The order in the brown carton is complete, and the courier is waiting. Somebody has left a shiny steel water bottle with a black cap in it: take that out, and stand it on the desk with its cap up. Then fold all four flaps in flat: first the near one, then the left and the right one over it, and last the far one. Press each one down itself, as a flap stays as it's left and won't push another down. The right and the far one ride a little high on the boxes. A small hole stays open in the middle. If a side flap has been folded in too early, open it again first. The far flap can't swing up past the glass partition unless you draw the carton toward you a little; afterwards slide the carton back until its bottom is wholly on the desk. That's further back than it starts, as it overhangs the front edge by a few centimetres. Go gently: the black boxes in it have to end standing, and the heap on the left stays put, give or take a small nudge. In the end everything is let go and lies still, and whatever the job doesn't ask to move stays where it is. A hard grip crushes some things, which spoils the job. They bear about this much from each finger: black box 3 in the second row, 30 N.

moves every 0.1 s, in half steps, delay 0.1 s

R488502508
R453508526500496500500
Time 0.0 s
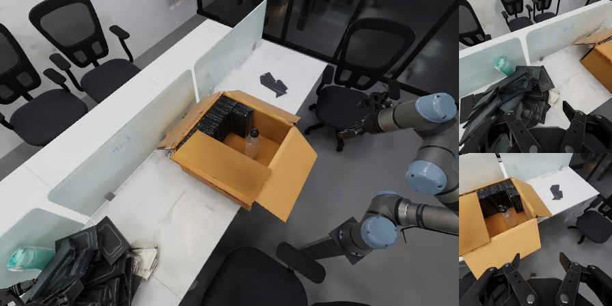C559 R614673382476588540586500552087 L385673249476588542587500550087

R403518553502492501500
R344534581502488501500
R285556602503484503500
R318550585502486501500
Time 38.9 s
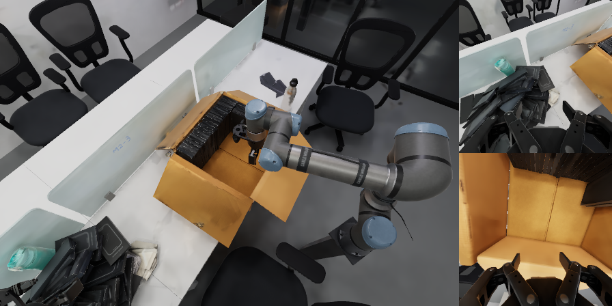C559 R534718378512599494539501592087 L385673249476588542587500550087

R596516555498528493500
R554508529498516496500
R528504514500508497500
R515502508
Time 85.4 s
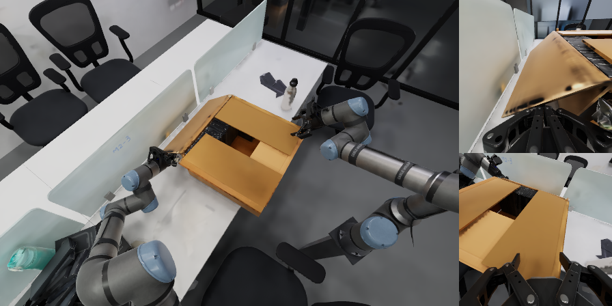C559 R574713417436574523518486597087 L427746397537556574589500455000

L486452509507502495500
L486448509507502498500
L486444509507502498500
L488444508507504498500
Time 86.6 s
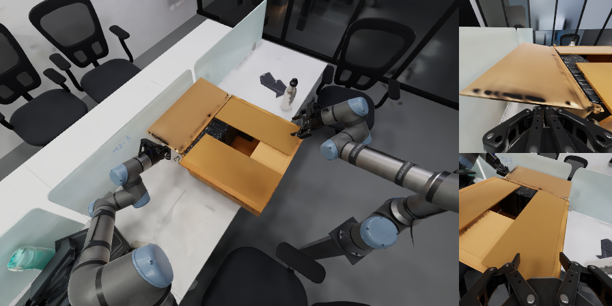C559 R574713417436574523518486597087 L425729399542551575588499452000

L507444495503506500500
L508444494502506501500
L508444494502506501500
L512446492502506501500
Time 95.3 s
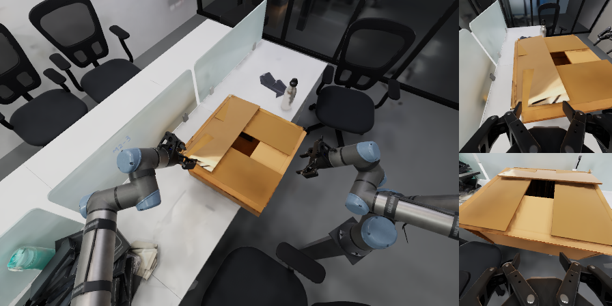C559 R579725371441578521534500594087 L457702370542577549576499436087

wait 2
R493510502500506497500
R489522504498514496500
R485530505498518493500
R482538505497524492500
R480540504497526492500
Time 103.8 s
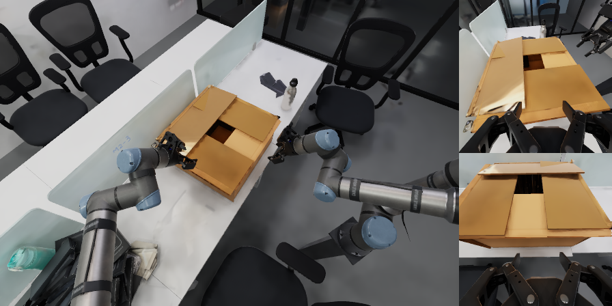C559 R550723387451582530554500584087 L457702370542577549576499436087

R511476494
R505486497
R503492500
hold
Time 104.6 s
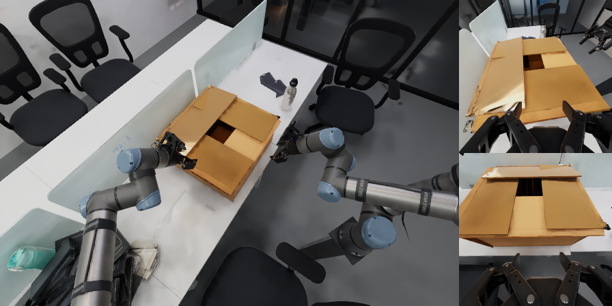C559 R552719386451582530554500584087 L457702370542577549576499436087

hold
hold
hold
hold
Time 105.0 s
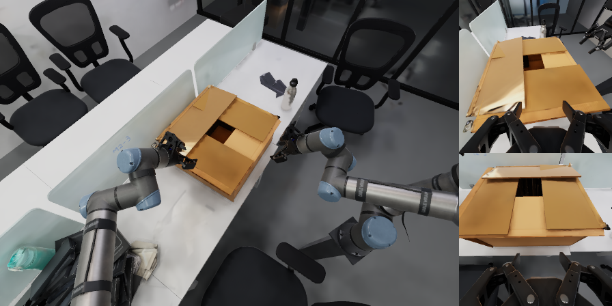C559 R552719386451582530554500584087 L457702370542577549577499436087

hold
hold
hold
hold
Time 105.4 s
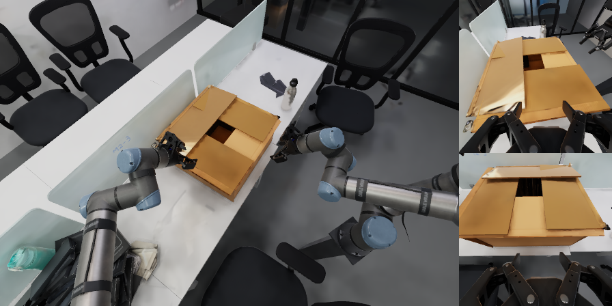C559 R552719386451582530554500584087 L457702370542577549576499436087

hold
hold
hold
hold
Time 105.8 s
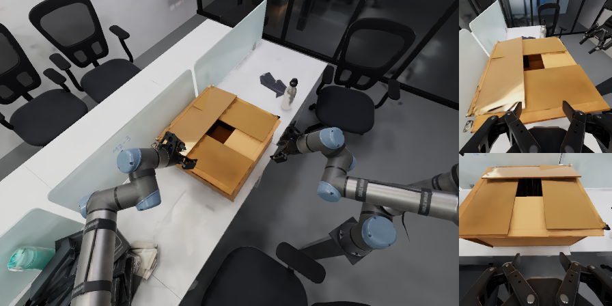C559 R552719386451582530554500584087 L457702370542577549576499436087

done
